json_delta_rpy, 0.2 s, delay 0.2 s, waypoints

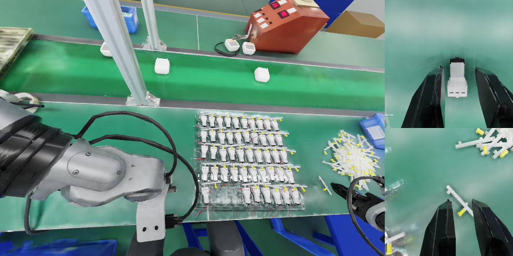R 125 -454 27, 56 -29 -78, -47 -88 0, 19. L 153 61 18, -9 0 -100, -3 100 0, 29. Camera 153 1 377, 44 -8 -89, -5 -100 7

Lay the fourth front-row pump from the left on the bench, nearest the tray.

{"right": {"position": {"x": 3.9, "y": -5.0, "z": -14.5}, "rotation": {"roll": 0.2, "pitch": 0.6, "yaw": 17.4}, "grip": 0.23}, "left": {"position": {"x": 0.5, "y": 0.5, "z": -0.1}, "rotation": {"roll": -0.1, "pitch": 0.0, "yaw": -0.9}, "grip": 0.37}}
